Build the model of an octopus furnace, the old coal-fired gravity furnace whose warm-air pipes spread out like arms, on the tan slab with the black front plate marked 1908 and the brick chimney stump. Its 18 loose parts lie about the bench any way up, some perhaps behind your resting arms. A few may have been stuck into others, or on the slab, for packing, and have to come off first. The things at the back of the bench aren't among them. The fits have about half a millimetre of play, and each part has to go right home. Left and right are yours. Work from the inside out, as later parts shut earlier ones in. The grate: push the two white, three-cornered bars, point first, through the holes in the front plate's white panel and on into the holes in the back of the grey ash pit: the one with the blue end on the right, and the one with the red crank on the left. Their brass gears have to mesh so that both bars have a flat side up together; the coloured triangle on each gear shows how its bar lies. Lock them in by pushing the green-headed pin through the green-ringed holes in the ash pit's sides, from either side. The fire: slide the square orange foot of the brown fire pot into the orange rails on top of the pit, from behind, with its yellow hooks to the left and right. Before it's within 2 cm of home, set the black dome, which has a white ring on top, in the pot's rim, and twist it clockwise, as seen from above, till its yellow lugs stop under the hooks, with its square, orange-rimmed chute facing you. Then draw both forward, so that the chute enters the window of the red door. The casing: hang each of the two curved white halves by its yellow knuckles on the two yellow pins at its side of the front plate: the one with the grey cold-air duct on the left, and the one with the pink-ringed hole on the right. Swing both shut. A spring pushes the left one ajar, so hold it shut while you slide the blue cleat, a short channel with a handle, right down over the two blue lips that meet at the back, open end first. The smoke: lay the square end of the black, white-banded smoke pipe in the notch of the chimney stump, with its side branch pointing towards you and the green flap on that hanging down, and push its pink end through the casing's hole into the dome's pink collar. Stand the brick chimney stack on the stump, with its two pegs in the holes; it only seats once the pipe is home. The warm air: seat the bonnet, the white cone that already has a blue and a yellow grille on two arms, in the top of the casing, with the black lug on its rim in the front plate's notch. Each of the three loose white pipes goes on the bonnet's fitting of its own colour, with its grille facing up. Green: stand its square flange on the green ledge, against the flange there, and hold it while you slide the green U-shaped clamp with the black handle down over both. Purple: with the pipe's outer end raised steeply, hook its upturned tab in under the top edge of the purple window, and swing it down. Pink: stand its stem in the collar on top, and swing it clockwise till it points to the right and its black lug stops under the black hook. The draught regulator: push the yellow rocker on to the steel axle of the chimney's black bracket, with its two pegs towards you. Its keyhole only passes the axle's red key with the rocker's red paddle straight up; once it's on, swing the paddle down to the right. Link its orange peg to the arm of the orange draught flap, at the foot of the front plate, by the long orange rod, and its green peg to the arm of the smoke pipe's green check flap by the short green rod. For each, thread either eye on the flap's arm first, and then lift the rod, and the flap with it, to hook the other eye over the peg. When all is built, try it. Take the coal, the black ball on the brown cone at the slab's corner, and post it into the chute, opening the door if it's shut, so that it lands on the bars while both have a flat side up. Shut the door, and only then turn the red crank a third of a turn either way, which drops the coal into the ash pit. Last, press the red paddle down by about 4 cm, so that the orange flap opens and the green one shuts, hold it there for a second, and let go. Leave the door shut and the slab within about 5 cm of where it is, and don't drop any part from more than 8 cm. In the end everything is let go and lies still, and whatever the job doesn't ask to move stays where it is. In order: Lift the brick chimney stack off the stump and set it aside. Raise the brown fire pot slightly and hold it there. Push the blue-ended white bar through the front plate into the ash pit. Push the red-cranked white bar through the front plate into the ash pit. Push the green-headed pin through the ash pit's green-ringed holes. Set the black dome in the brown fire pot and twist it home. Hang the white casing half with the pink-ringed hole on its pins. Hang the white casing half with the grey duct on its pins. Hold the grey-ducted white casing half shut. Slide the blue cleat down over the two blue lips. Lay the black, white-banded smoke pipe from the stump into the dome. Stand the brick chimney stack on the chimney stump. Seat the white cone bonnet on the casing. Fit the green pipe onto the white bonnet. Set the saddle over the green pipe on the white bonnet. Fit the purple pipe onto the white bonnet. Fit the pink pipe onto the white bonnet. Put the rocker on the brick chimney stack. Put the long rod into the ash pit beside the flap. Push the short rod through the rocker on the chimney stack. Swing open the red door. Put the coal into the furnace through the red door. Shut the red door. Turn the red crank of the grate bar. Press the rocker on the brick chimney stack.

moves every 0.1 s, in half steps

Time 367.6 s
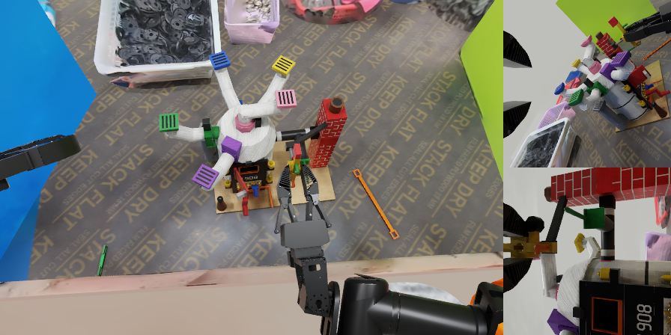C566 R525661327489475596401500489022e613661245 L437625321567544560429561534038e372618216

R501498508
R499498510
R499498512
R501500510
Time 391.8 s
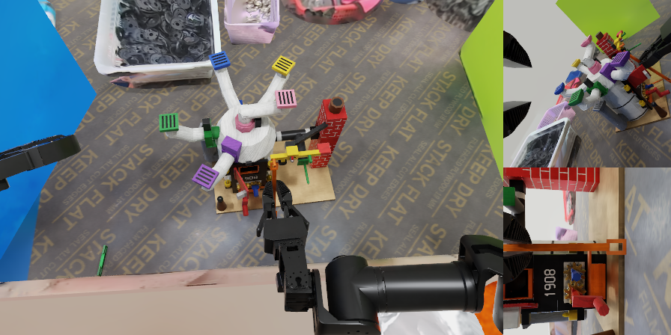C566 R517686328489526596401501488008e607649263 L437625321567544560429561534038e372618216

R500486472528500504493
R500486472526500504493
R502486474526500502493
R502484474528500502493e500536470
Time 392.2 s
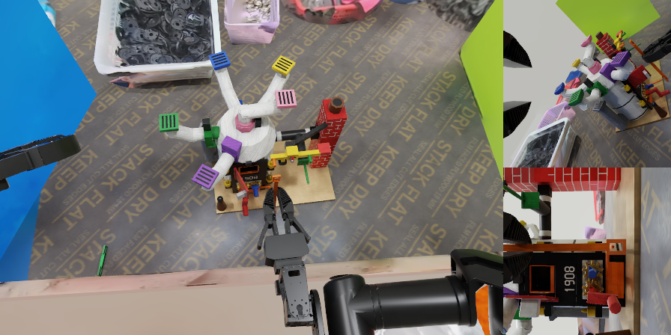C566 R517682323488507599401501488008e607654260 L437625321567544560429561534038e372618216

R503494484516500501493e500526476
R504504496
R502496504
R500494502
R500494502
R500496502
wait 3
R498496504
R499496508500504500492
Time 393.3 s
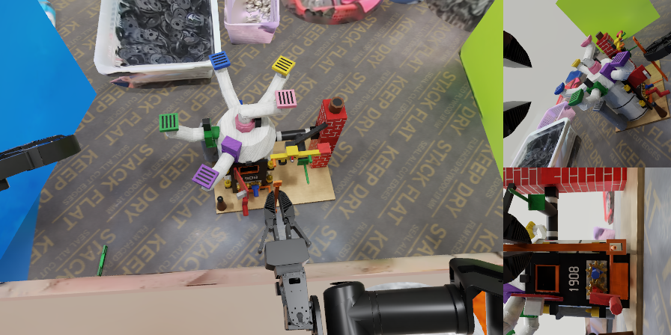C566 R517682321488501599401501488008e607657257 L437625321567544560429561534038e372618216

R497498518
R496500524
R498500524e500506494
R497500520e499508492
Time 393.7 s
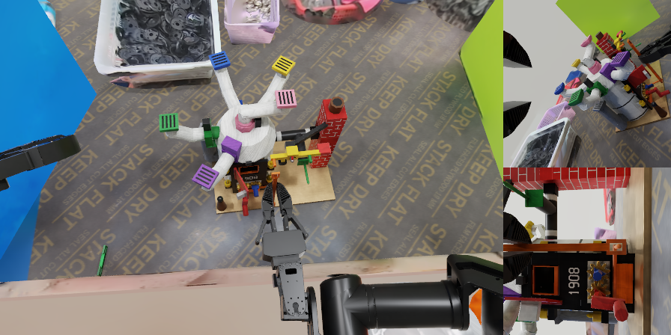C566 R516681326489500599401501489008e606657258 L437625321567544560429561534038e372618216

R501504516
R501504508
hold
R498492500
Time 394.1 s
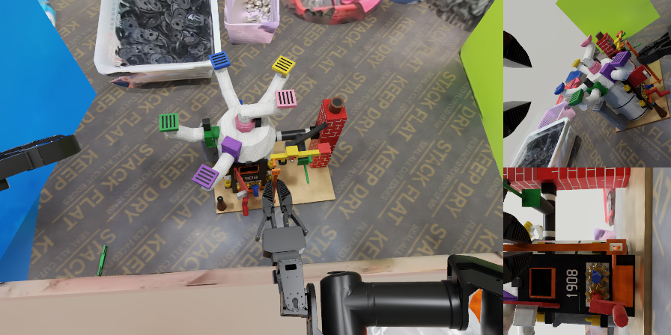C566 R516681327490501599401501490008e606658258 L437625321567544560429561534038e372618216

R498480500
R500482500
R500492500
hold
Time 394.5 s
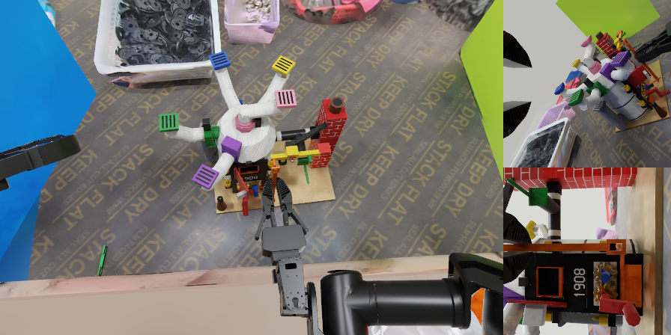C566 R516679327489500599401501489008e606657258 L437625321567544560429561534038e372618216

hold
R500502506
R501502512
R499500514
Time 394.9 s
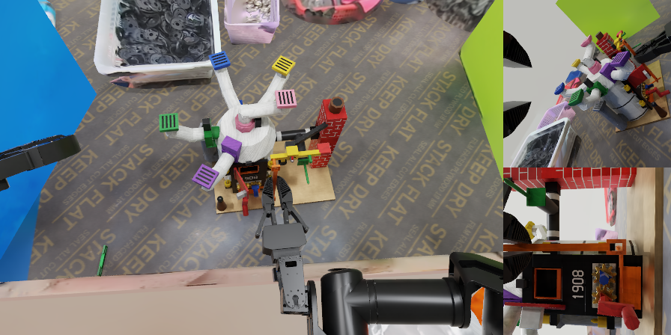C566 R516679329490501599401501490008e606657259 L437625321567544560429561534038e372618216

R497498514
R497498514
R499500514
R499500508
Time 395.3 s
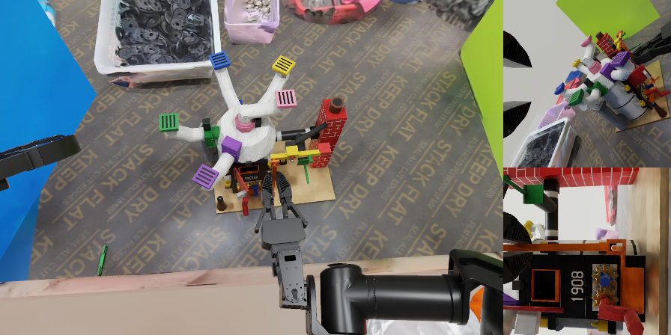C566 R516679331490501599401501490008e605657259 L437625321567544560429561534038e372618216

R498500504
hold
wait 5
R500504500
R500510500
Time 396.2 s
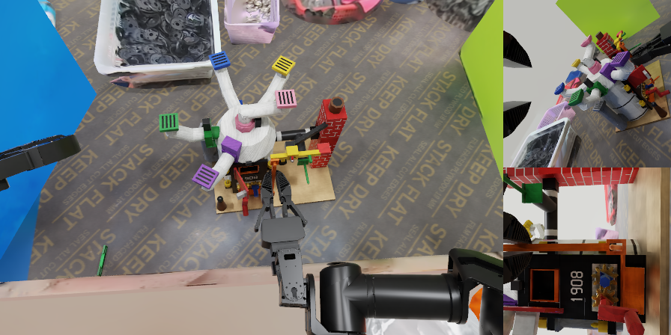C566 R516679332490500599401501490008e605657260 L437625321567544560429561534038e372618216

R500514500
R500516496
R500512496
R500508496
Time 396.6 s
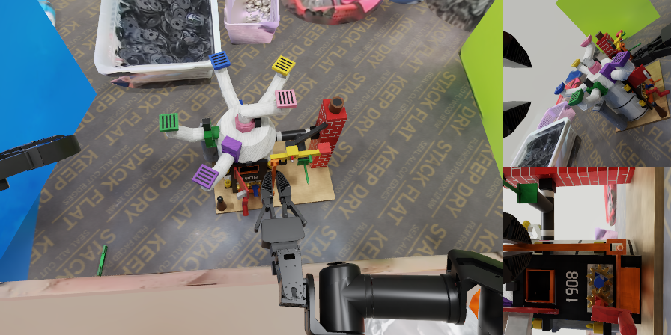C566 R516680332490500599401501490008e605657259 L437625321567544560429561534038e372618216

R500506496
R500506496
R500506496
R500504498
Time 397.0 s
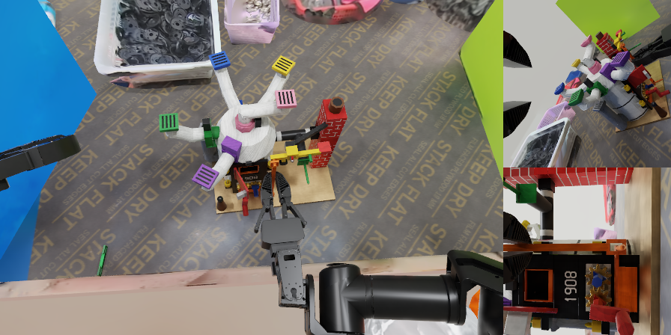C566 R516681331490500599401501490008e605657259 L437625321567544560429561534038e372618216

hold
R500502500500498500516
R500502500500498500516
R502502500500500500514
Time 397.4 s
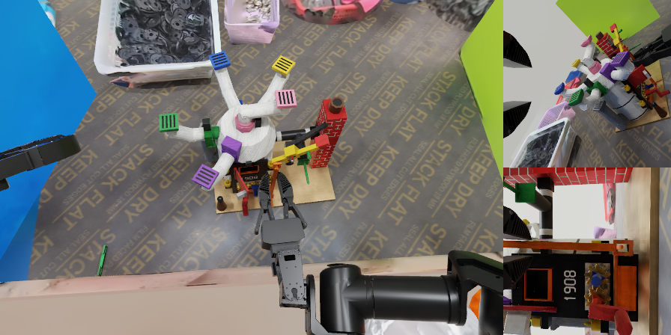C566 R516681331489500599401501489019e605657259 L437625321567544560429561534038e372618216

R502500500500500500506
hold
hold
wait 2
R499500488
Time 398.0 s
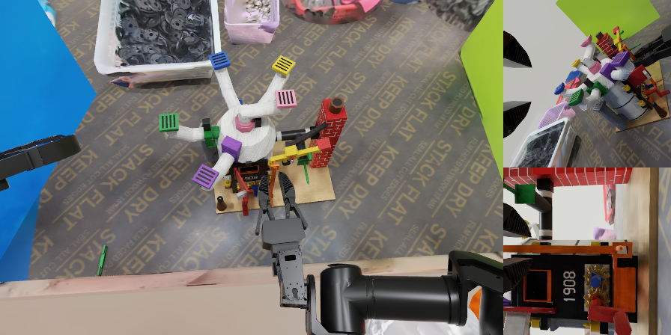C566 R516681331489500599401501489023e605657259 L437625321567544560429561534038e372618216

R501500478
R502502474
R503502478
R503502480
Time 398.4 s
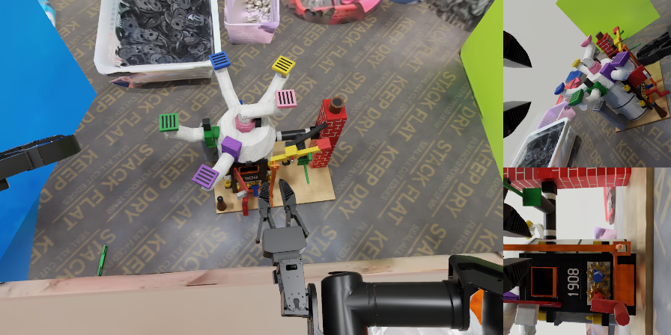C566 R516681327489500599401501489023e606658258 L437625321567544560429561534038e372618216

R503502484
R503502486
R501500486
R501502486e503512484
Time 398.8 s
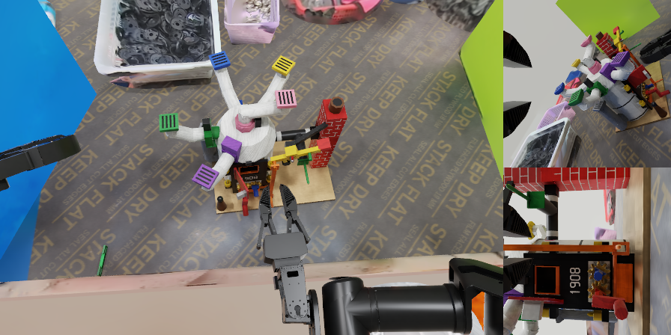C566 R517681324489500599401501489023e607658257 L437625321567544560429561534038e372618216

R501502488e505514482
R504500494
hold
hold
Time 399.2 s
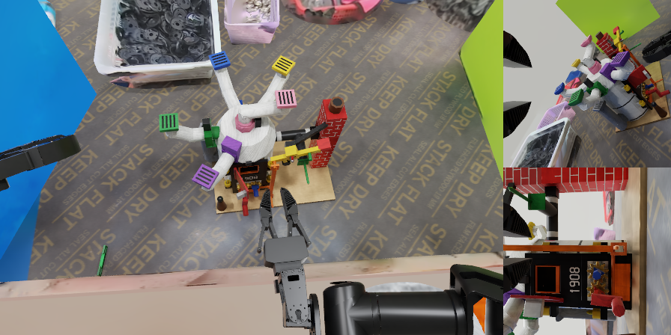C566 R517681323489501599401501489023e608659254 L437625321567544560429561534038e372618216

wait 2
R520486493500498500500 L496520494494500506500
R541476485498496502500 L493540488487500513500
R557466482498496502500 L491554485483500515492
R557464480498494502500 L489558483483500517493
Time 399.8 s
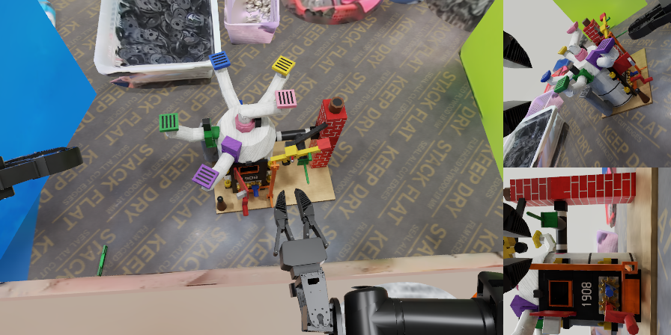C566 R525676320486501599401500486023e616653249 L435633318562555556423557529035e372617218

R559462478496494502500 L489562483483500517494
R537478488 L495538488489500511500
R533478482498494504500 L495540488489500511500
R544472471496490504500 L493552484485500515500
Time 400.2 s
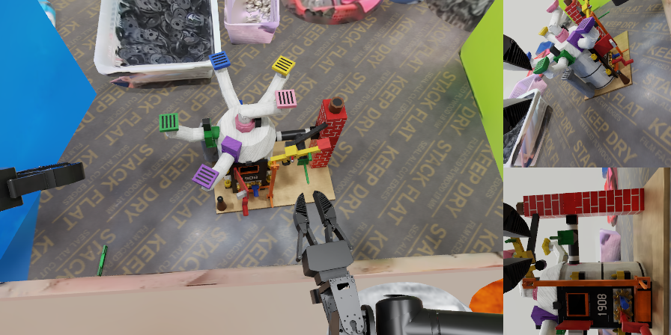C566 R534671316481503598402498481023e626644241 L433642316555566551418552523032e372617219

R560468466496492504500 L493562480481500517500
R535480480 L497538486489502509500
R528488470496492504511 L495540486489502509500
R531484450494484506511 L489552485485500515500
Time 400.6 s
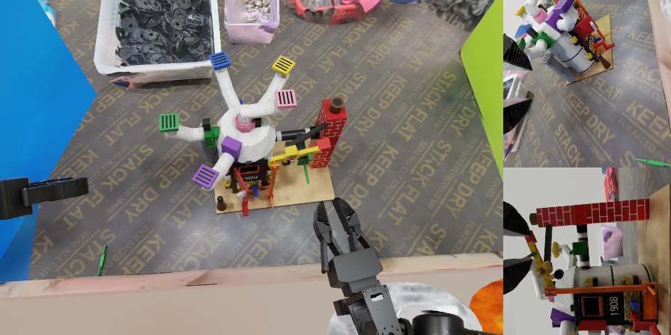C566 R542666310474504596404494474028e633633229 L431651313549575545413546518032e372616221

R546484441490484505509 L491564481481500517500
R528492464494492502500 L495538488489500511500
R505506460494492504500 L495542486489500511500
R488516441491482509500 L491556483483500515500
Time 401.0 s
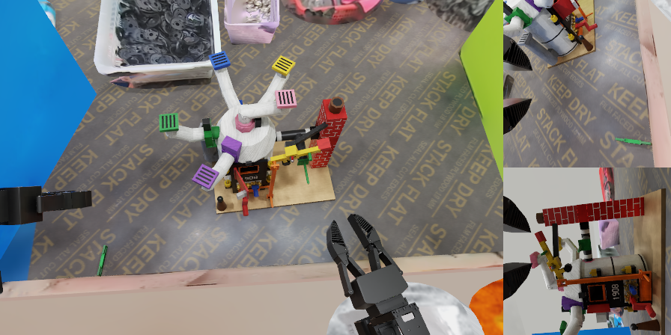C566 R545665300464507593407490465033e637623218 L429661310541583537409539513032e372616223

R492520436489482509500 L493562478481502517500
R475528453492488506500 L491558481483500517500
R456538465494490504500 L491560481483500517500
R446544467494490504500 L493564480481500515500
